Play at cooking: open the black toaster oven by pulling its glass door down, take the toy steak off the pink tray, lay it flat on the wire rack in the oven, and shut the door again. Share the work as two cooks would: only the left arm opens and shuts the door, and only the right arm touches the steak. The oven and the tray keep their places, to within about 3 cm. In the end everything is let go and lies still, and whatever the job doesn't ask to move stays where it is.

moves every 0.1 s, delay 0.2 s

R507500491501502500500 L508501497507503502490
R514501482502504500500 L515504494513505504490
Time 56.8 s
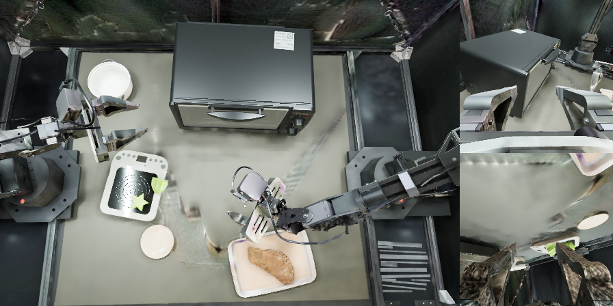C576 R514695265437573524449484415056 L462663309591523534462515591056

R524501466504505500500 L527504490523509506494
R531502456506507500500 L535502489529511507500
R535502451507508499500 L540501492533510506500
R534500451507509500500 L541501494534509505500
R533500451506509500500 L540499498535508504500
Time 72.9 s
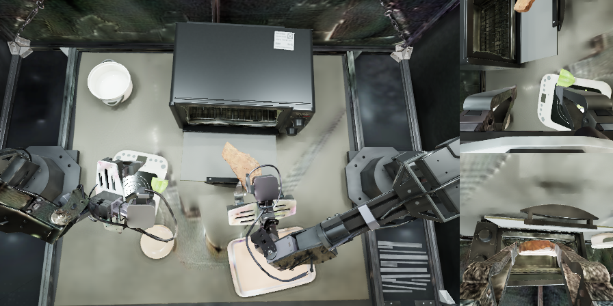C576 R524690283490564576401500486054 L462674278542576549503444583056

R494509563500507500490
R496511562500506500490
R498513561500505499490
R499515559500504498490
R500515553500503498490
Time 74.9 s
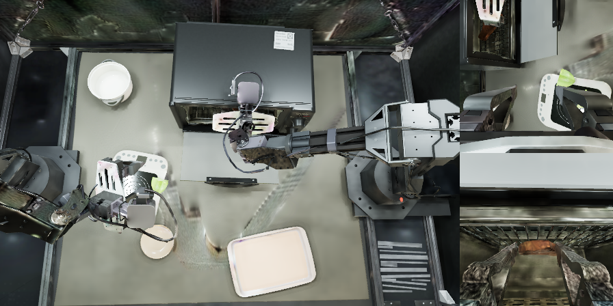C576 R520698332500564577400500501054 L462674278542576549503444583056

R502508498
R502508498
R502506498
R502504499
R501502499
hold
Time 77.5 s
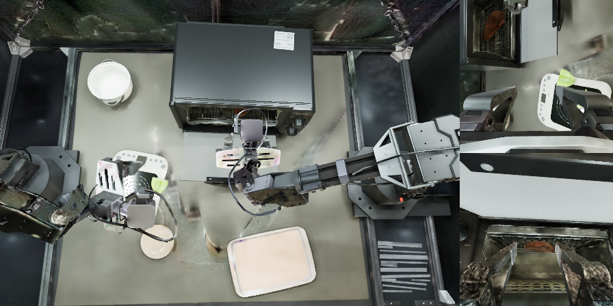C576 R522695304496564576400502494055 L462674278542576549503444583056

R536488448500486501500 L513502499501500500500
R543490452500483500500 L526504498
R548492457500482500500 L546505496502499500500
R550494459500481500500 L558505496503498500500
R551494460500481500500 L564505496504499500500
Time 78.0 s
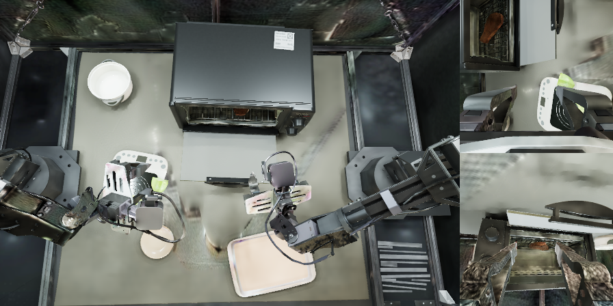C576 R538690281479564574404501471055 L469677277540576551503443582056

R551495460500481500500 L566505496504499500500
R552496461500481500500 L566505495504499500500
R552496461501481500500 L566505496504499500500
R544497467501484499500 L562508497504499500500
R537498473501486499500 L559511497504499500500
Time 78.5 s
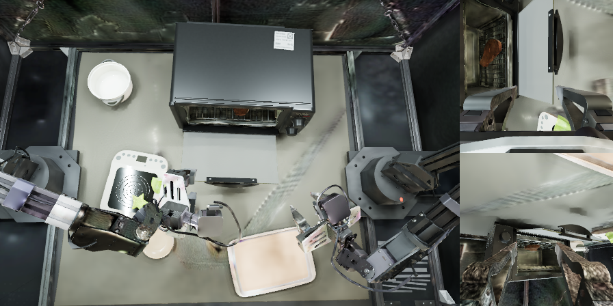C576 R560688262457565563417500444055 L496682275537573557504438578056

R522499487501493499500 L547521500505499499500
R510500497501497500500 L536527501505500498500
R503501503 L526532502505500498500
R502501504 L521533504505500497500
R501501503 L514526512503500497500
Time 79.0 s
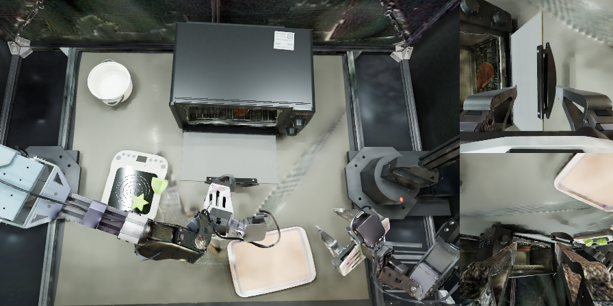C576 R569687255450565557425500434055 L514696275534569563505431572056

R501501502 L511518519502500497500
R501501502 L507508521
R501501502 L503505518
L502499510
L501497504
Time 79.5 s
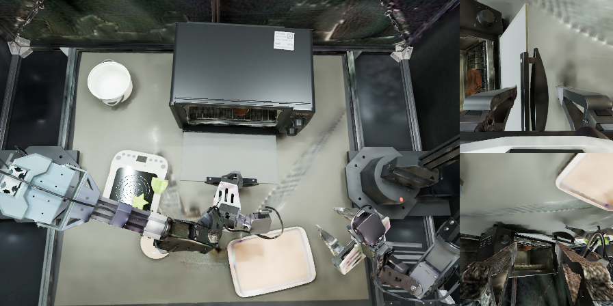C576 R569687256450565558424500434055 L517706282535566566504428570056

L501494501
L500495501
L500495502
L500495501
L501495501
L501494502
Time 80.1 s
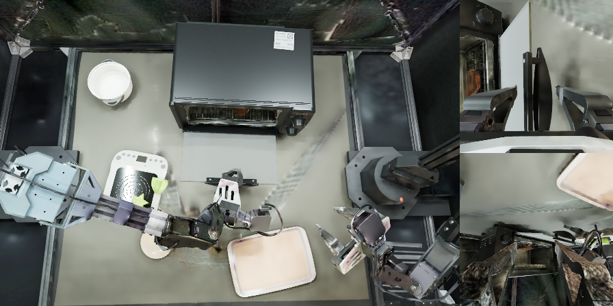C576 R569687256450564558424500435055 L517707282536566566504428569056

L501494502
L501495499
L501495498
L501497498
L501499499
